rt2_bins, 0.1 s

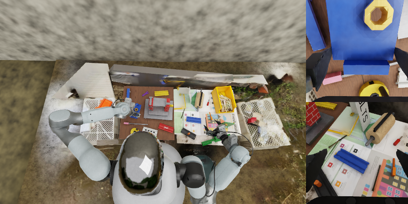R 302 -436 216, 75 34 -57, 40 -92 -2, 92. L 385 140 72, 12 -13 -98, -24 -97 10, 82. Camera 63 -34 1337, 33 1 -94, 3 -100 0

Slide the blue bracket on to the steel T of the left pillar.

0 128 128 128 128 128 128 0 129 124 132 115 117 121 66
